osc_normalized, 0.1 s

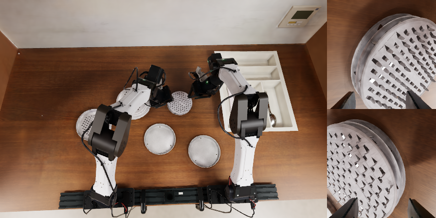R 432 -125 51, -11 51 -85, 15 -84 -52, 41. L 410 -7 54, 9 -51 -86, 18 -84 51, 42. Camera 35 45 931, 36 -3 -93, -3 -100 2

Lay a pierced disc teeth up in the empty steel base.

[0.003, 0.001, -0.010, 0.000, 0.000, 0.000, 0.12, 0.001, -0.004, -0.010, 0.000, 0.000, 0.000, 0.11]
